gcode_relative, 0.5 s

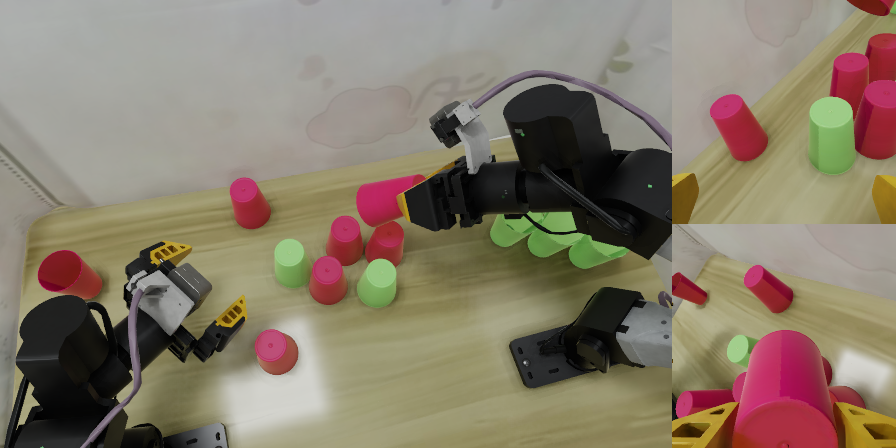R 221 -101 190, 43 67 -61, 45 -74 -50, 45. L 195 172 141, 58 -73 -36, -81 -56 -18, 87. Camera -5 61 713, 37 -10 -92, -25 -97 0

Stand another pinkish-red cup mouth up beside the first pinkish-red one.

T1 G91 G1 X-30.6 Y51.7 Z31.6 A28.7 B-5.1 C12.3 S34.5
T2 G91 G1 X-29.6 Y-56.1 Z85.0 A-24.5 B2.5 C-21.8 S88.5
